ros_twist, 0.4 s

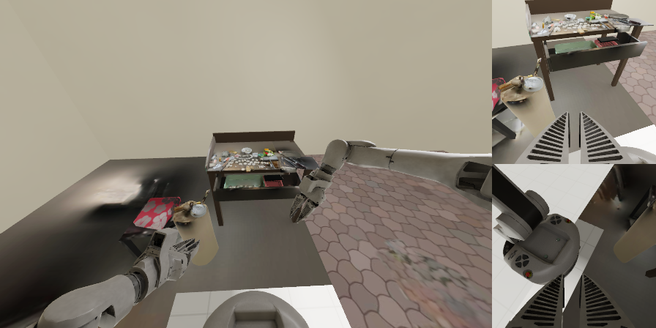R 443 -181 113, -25 43 -87, 87 50 0, 26. L 335 231 123, 72 -19 -67, -25 -97 0, 16. Base. Camera 50 32 661, 84 0 -55, -1 -100 -2

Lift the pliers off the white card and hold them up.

right_twist: {linear: {x: 0.000, y: 0.000, z: 0.000}, angular: {x: 0.00, y: 0.00, z: 0.01}}
right_gripper: {position: 0.026}
left_twist: {linear: {x: -0.001, y: -0.001, z: 0.001}, angular: {x: 0.00, y: 0.00, z: 0.00}}
left_gripper: {position: 0.016}
cmd_vel: {linear: {x: 0.042, y: 0.000}, angular: {z: 0.000}}
